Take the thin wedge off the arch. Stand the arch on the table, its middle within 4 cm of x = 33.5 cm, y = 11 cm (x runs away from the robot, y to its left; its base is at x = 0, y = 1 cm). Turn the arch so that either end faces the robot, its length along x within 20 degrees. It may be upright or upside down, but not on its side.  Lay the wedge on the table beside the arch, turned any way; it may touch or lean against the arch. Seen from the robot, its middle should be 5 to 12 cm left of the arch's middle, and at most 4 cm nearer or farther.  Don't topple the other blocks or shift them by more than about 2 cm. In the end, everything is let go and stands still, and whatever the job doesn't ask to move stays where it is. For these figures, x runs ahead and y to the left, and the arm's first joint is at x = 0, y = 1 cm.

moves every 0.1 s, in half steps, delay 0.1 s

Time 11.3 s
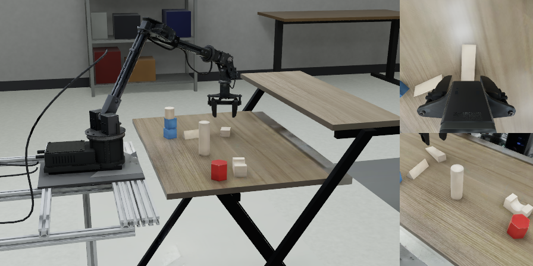C518 R520612634498600500400498503053

R513498421
R515494422
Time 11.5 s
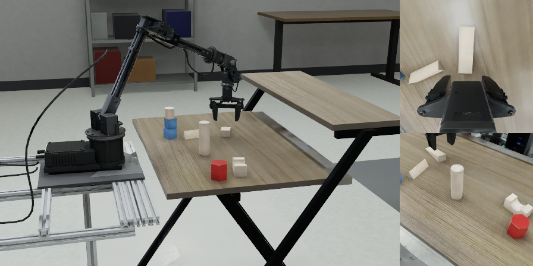C518 R521612626497600499400497504056

R513496425502500500500
R511494423502498500500
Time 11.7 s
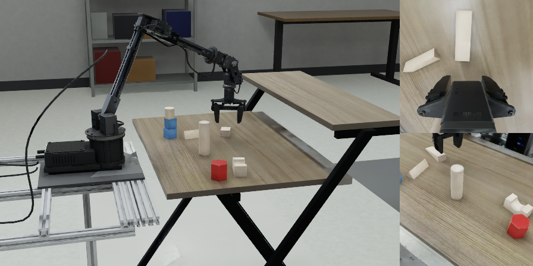C518 R522612619497600499400497503056

R509496419
R509496423
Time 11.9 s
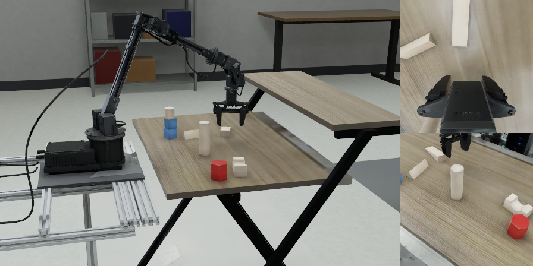C518 R523612612497600499400497501056

R509496423500500500500
R507496421
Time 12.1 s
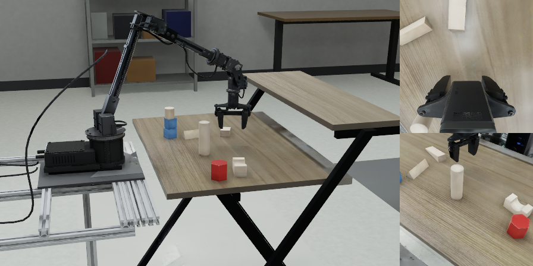C518 R524612605497600499400497501056

R505498423
R503496423502500498500
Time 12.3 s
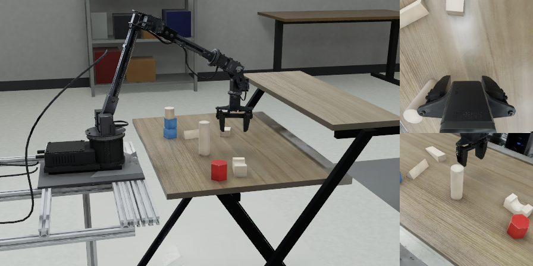C518 R525612597497600499400497500056

R501496420
R501496422500500500500
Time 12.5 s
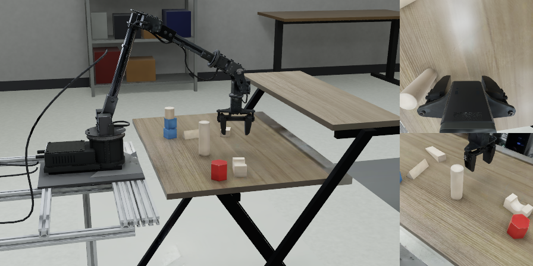C518 R525612590498600499400498499056

R501498422
R497498420
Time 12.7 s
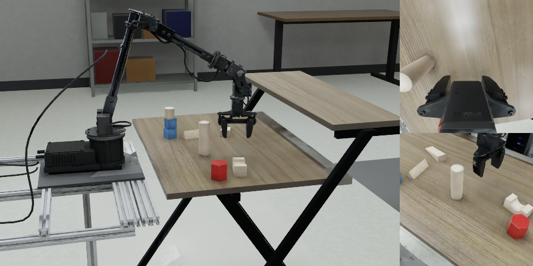C518 R525612583498600499400498498056

R497498424500500500500
R500500430
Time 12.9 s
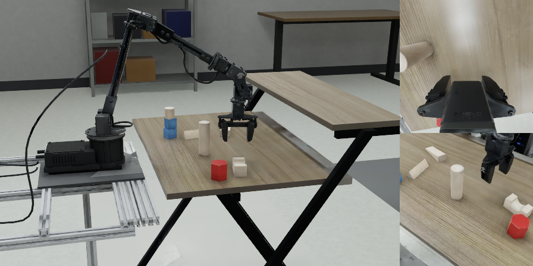C518 R525612576498600499400498498056

R497504440
R496504450
